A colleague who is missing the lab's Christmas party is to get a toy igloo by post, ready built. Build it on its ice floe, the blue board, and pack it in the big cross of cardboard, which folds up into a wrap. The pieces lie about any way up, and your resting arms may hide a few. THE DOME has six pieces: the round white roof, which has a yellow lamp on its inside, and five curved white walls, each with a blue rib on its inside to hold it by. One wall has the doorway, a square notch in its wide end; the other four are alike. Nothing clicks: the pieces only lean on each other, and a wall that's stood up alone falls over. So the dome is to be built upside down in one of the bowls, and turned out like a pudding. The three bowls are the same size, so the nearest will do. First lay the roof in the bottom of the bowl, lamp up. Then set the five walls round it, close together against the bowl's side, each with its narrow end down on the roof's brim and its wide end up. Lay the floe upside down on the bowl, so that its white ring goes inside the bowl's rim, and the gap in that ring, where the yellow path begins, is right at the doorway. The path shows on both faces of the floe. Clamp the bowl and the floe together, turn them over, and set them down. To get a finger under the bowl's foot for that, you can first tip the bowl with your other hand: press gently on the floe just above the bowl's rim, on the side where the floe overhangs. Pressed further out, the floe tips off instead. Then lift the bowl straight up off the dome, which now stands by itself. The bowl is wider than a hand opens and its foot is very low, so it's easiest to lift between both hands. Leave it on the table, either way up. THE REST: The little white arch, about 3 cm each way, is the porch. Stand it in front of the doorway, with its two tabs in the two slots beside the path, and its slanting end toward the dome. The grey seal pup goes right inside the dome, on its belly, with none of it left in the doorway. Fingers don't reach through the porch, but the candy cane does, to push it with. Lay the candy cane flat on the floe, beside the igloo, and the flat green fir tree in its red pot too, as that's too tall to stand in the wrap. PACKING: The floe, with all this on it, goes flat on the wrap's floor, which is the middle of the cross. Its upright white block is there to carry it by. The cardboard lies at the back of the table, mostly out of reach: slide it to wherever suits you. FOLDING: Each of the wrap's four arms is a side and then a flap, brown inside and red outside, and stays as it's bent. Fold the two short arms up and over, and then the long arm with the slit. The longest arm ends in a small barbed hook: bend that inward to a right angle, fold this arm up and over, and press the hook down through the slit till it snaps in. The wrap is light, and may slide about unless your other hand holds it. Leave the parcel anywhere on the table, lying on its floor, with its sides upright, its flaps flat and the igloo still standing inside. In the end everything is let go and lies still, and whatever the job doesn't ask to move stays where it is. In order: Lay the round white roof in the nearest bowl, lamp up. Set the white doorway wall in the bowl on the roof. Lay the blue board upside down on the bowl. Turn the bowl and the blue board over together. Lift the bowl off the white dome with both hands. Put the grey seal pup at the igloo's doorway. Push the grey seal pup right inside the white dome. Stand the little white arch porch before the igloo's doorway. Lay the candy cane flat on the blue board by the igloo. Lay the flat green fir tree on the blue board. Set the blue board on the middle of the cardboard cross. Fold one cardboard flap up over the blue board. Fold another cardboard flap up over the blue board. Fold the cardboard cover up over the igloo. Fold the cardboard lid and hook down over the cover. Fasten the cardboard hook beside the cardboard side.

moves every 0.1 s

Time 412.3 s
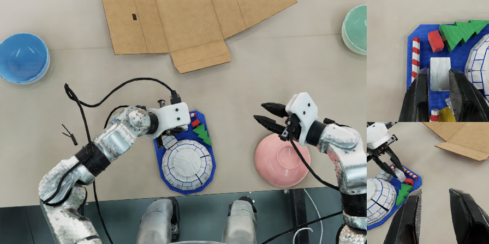C577 R545671297423542548558517580028e587656230 L507699293563576512519500402018e451654254

L504498502501510500490
L504498501501509500490
L503498502501508500490
L503498502501507499490
